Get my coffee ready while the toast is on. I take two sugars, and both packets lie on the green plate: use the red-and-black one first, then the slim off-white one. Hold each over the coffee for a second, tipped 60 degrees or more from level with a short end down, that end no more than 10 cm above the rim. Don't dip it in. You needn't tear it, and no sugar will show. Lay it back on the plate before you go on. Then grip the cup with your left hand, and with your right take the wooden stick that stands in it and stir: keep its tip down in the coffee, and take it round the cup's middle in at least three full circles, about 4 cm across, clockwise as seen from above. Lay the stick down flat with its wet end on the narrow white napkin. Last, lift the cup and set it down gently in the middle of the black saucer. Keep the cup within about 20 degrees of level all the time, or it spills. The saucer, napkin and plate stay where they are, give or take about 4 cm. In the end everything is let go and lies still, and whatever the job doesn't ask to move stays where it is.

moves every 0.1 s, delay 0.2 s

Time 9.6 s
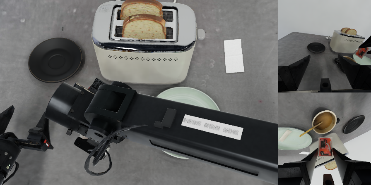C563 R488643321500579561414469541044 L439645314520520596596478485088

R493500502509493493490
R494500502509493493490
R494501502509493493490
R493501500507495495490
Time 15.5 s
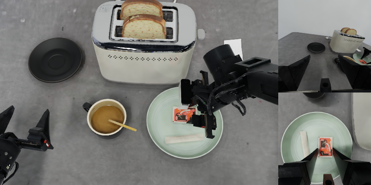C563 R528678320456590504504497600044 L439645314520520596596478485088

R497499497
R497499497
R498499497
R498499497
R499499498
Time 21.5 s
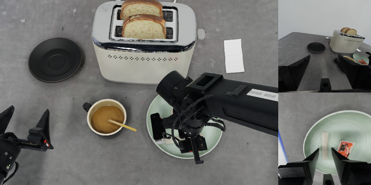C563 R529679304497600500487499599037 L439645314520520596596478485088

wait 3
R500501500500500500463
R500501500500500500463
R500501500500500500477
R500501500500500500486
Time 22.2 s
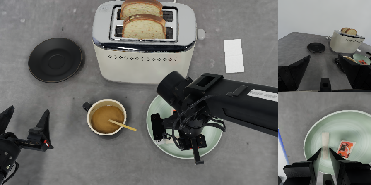C563 R529679304497600500487499599019 L439645314520520596596478485088

R500501501500500500486
R500501501500500500486
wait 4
R496485502
R492469505
R486462507500501502490
R483464506500502503490
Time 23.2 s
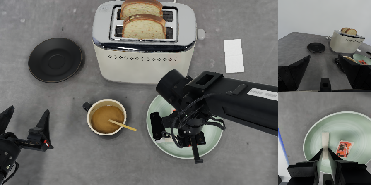C563 R528676305496600501487499599015 L439645314520520596596478485088

R478470506500504508490
R473473506500505513490
R469475507500506517490
R466475508501507519490
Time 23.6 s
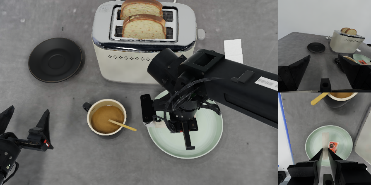C563 R520665310489599503490495599015 L439645314520520596596478485088

R464477509502507520490
R463478509502508520490
R462479508503508520490
R462480506503508521490
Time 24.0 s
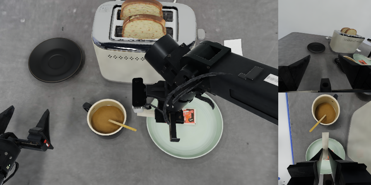C563 R508658313469595507500493600015 L439645314520520596596478485088

R464481505503507521490
R466483504503508521490
R468483504503508522490
R470483503503508522490
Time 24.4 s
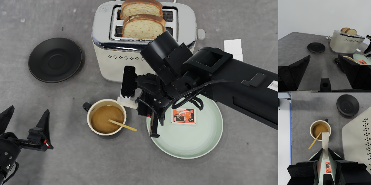C563 R494652316449585515512490599015 L439645314520520596596478485088

R472483503503508522490
R473483502504508522490
R475483502504507522490
R477482502504507522490
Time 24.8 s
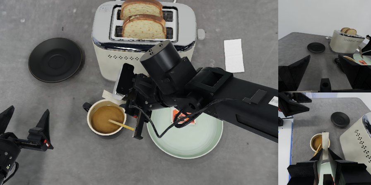C563 R484649317432570524524491597015 L439645314520520596596478485088

R480483502504507522490
R482483502504507521490
R488485503503506514490
R490486504503505513490
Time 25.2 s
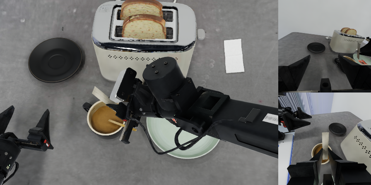C563 R476646317420551532534494594015 L439645314520520596596478485088

R491490502502505512490
R491492501502505512490
R491490501502504510490
R491490502502503507490
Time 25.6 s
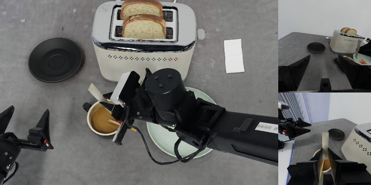C563 R472643317416538538540497591015 L439645314520520596596478485088

R492490501502502505490
R495493501501501503490
R497493502501501503490
R498494502
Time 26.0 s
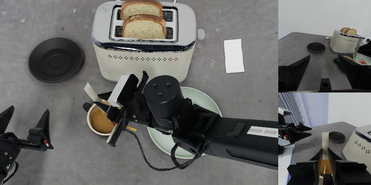C563 R470642317414532541542499591015 L439645314520520596596478485088

R498494501
R499495501
R499496501
R499496501
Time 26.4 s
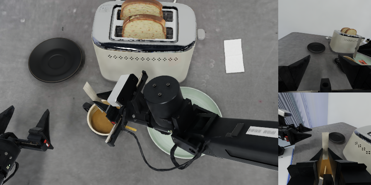C563 R469641317414531541543499590015 L439645314520520596596478485088

R499497501
R499498500
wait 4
L500500500500500500460
L500500500500500500460
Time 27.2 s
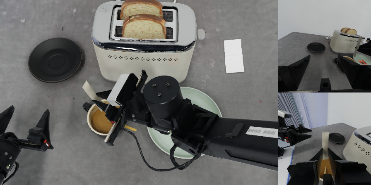C563 R469641318414530542543499590015 L439645314520520596596478485088

L500500500500500500460
L500500500500500500478
L500500500500500500491
hold
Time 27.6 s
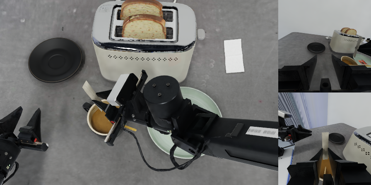C563 R469640318414530542543499590014 L439645314520520596596478485040

hold
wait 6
R513504502500499497490
R527509503499498494490
R535514502498495488490
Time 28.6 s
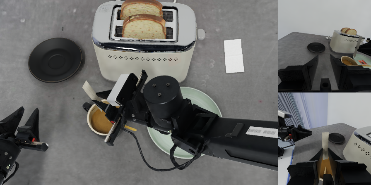C563 R469640318414530542543499590014 L439645314520520596596478485035

R536518499497493483490
R535519495497491481490
R536520493497490480490
R536520491496490479490
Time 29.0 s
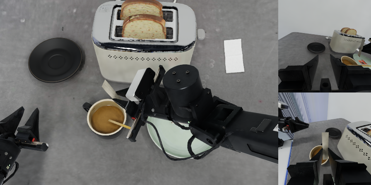C563 R482644319417542538540495592015 L439645314520520596596478485035

R536520490496490479490
R535520488496490479490 L506501503499503502500
R535520487495490479490 L513502505498505503500
R534520486495490479490 L523500510497510507500
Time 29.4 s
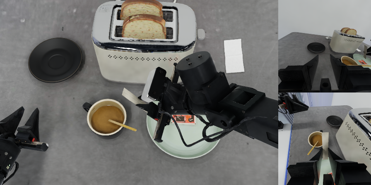C563 R495650317427562528529490595015 L439645314520521596596478485035

R534520486496491479490 L529498513496514509500
R532521486496491479490 L531496515497517510500
R530520486496491479490 L531496514497518511500
R527520487496491479490 L530498512497519511500
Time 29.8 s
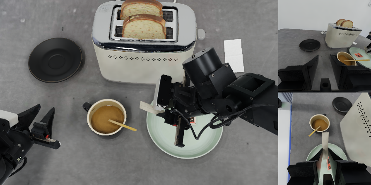C563 R508657313442580518516489598015 L448648317531532589595484473035

R525520487495491479490 L528499511496519511500
R522520488495491479490 L525501510495520511500
R520519487495491479490 L524503508494520511500
R518518488495491480490 L522506505493520511500
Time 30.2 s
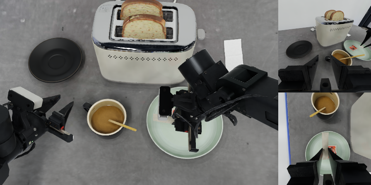C563 R518664310463592511504490599015 L458648321546543578588493452035

R516517489495492481490 L520506504493520511500
R514516491496493483490 L518506503492520512500
R512515491496493484490 L516506501492520512500
R510513492497496490490 L514508500492520511500
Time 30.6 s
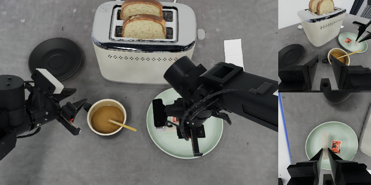C563 R525670307485599505492494600015 L465650324555556561575499433035

R508512493497498495490 L512508498492520511500
R506508494497499498490 L508506497494514507500
R504508495 L506506497495512506500
R504508495 L506506497494513506500
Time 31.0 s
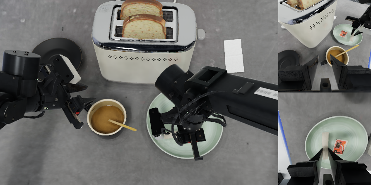C563 R527674306495600503487497599015 L469652325558569543558502419035

R504509495 L507505498495513506500
R504509495 L506507497495511504500
R504509495 L505508497496508503500
R504509495 L504507497496507503500
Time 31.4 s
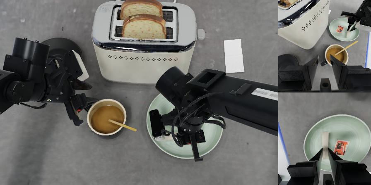C563 R527676306495600503487497599015 L471653325558575532546502411035

R503506496 L504504497497505501500
R503504496 L502503498498502500500
R503502495 L502501498
R503502495 L502501498
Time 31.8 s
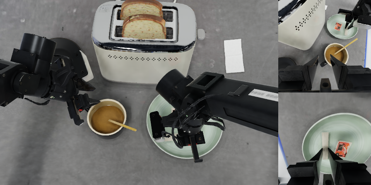C563 R528678306495600503487497599015 L472655325557578526541501409035

R503502495 L502501498
R503502495 L501501498
R503502495 L501501498
R502501496
R501501498
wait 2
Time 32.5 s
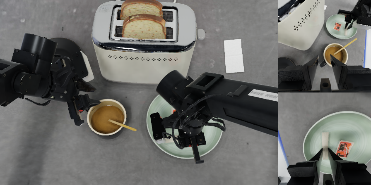C563 R528678305496600501487498599015 L472655324557578525540500408035

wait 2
R500499500500500500520
R500499500500500500520
R500500500500500500516
hold
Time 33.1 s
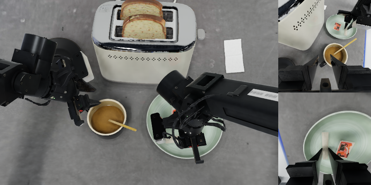C563 R528679304496600501487499599024 L472655324557578525540500408035

hold
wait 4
R496486496
R492472491
R493476491
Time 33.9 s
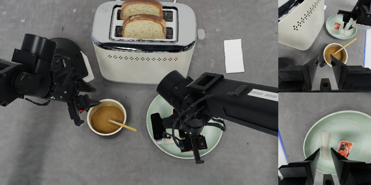C563 R528678304496600500486499599033 L472655324557578525540499408035

R496487492497508501500
R496493493494516503500
R493492494493520506500
R492492494493521506500
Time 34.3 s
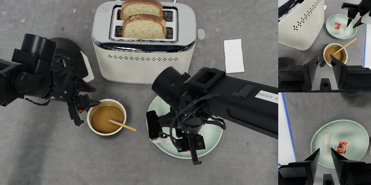C563 R525671302494600500490500600033 L472655324557578525540499408035

R492492495493521506500
R491492496493521507500
R491493497492521508500
R490493498492521508500
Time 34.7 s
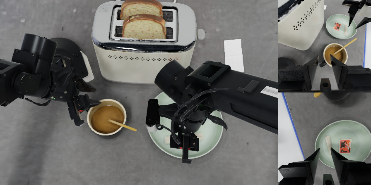C563 R521668300486599493515509599033 L472655324557578525540499408035

R490494499492521508500
R489493500492520509500
R490494500492520509500
R490494500491519509500
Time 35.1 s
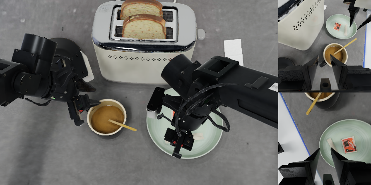C563 R517666298474596488537521590033 L472655324557578525540499408035

R490494501491519510500
R490494502491519510500
R490494503491518510500
R490495503491518510500
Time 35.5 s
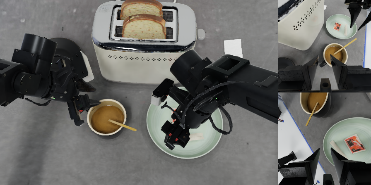C563 R513663298460590486554536576033 L472655324557578525540499408035

R491495503490517511500
R491494503490517511500
R491494504489516511500
R490494504489516511500
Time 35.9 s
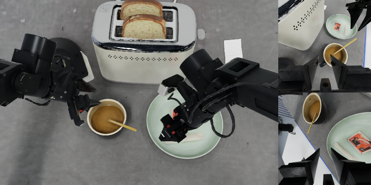C563 R509661299445582485563552557033 L472655324557578525540499408035

R491494504489516511500
R491494505488516512500
R491494506488515512500
R491495505487514511500
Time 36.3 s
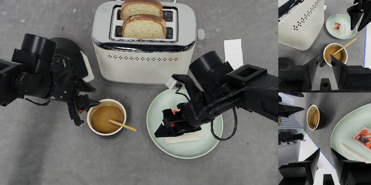C563 R505659300432572486564568535033 L472655324557578525540499408035

R492494505486513511500
R492494505486513511500
R493495505485512510500 L503504501
R493496505484512510500 L506508502
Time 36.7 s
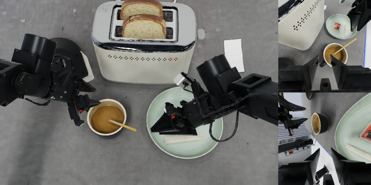C563 R502656301420559487558581511033 L472655324557578525540499408035

R493496505483511509500 L508512503
R493496505483511509500 L507514504
R493495505482510508500 L505514504
R494496505482509507500 L504512504
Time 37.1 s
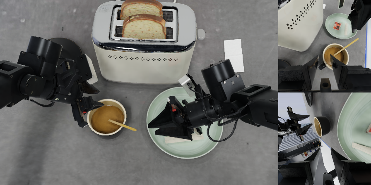C563 R500654303412546488548587485033 L474659324558578523539499408035

R496497504488506504500 L502506504
R496497503489505503500 L501506503
R496498503487505502500 L501507503
R496499503487504502500 L501508502
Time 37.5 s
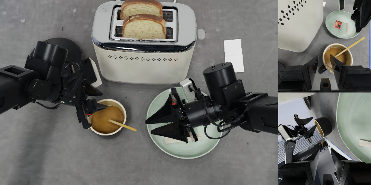C563 R498653304408537488539585464033 L475663325558578524539499408035

R495499502490503502500 L502507502
R494499502492503501500 L502507502
R494499502493503501500 L501507503
R496500501496502500500 L500505503
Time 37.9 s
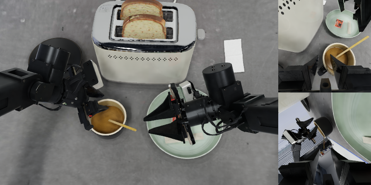C563 R496652305406533487535579450033 L476665325558578524539499408035

R498501500 L500502502
hold
hold
hold
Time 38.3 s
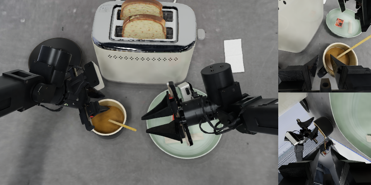C563 R495652306406532487533577445033 L476667325558578524539499408035

hold
hold
L500500501501501500466
L500500500500501500466
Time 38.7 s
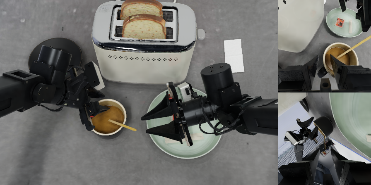C563 R495652306406532487533577445033 L476667325558578524539500408035

L500500500500501500479
L500500500500500500491
L500500500500500500491
L500500500500500500491
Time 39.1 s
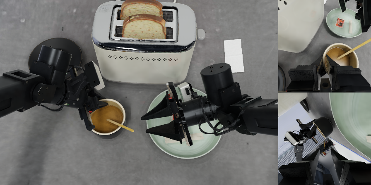C563 R495652306406532488533577446033 L476667326558578524539500408010

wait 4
R496500499
R491501498
R487502497501501501500
R485502498
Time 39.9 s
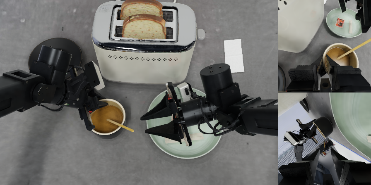C563 R494652306406532488534577446033 L476667326558578524539500408010

R486501499
R488501500501502502500
R493501501
R493501500
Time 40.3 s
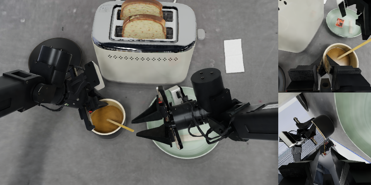C563 R489653304406532489533578446033 L476667326558578524539500408010

R493501500
R493501500
R493501500
R492501500
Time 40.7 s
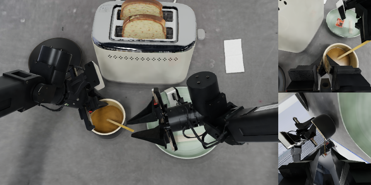C563 R486654304405531490531578446033 L476667326558578524539500408010

R492501500
R495500501
R498499502
hold
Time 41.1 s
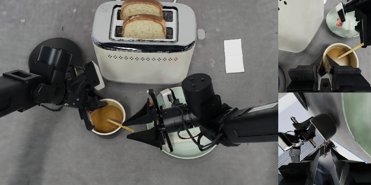C563 R484654303405531490531578446033 L476667326558578524539500408010

hold
hold
R500500501501501500467
R500500500501501500467
R500500500500500500480
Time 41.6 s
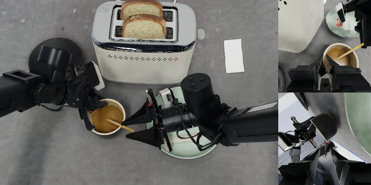C563 R483654304405530490531578446027 L476667326558578524539500408010

hold
hold
hold
hold
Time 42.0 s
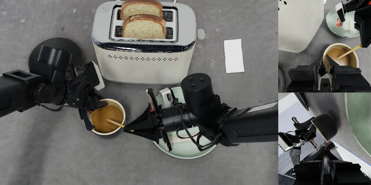C563 R483654304405530491531579446001 L476667326558578524539500408010

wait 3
R498495499495504498500
R496489498490507496500
R493485498485510495500
R493486500482512493500
R492486502481513493500
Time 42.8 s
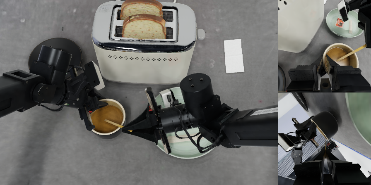C563 R482651303406532493530574439001 L476667326558578524539500408010

R492486503481514493500
R492488504481514492500
R493489505480514492500
R494491506481513493500
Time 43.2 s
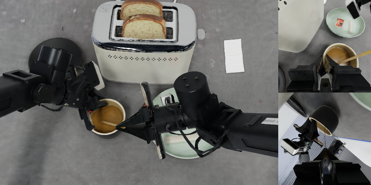C563 R479646304408539498525556421001 L476667326558578524539500408010

R494493505481513493500
R494494506482513493500
R494494507481513493500
R495496507482513493499
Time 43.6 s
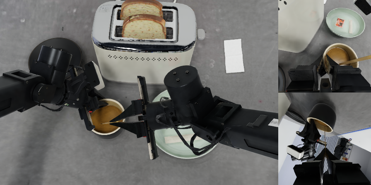C563 R477643306412547502516535408001 L476667326558578524539500408010

R496498506482512493500
R498500505487509495499
R500501503493506497499
R500502502497503498499
